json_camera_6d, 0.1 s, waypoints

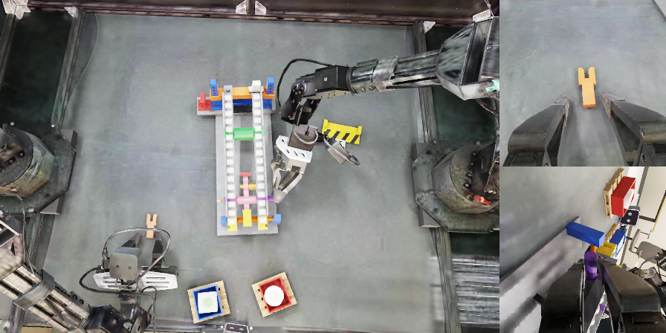R 56 57 733, -21 92 32, 3 33 -94, 12. L -212 147 756, 0 -68 73, 100 1 1, 34. Camera 784, 1 -29 -96
{"right": {"position": [0.056, 0.057, 0.733], "rotation": [0.977, 0.191, 0.096, 0.027, 0.334, -0.942], "gripper": 0.012}, "left": {"position": [-0.212, 0.147, 0.756], "rotation": [0.018, -0.730, -0.683, 1.000, 0.013, 0.012], "gripper": 0.034}}

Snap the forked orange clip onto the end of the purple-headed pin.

{"right": {"position": [0.057, 0.057, 0.733], "rotation": [0.976, 0.193, 0.097, 0.028, 0.335, -0.942], "gripper": 0.000}, "left": {"position": [-0.210, 0.143, 0.759], "rotation": [0.012, -0.732, -0.681, 1.000, 0.009, 0.008], "gripper": 0.035}}
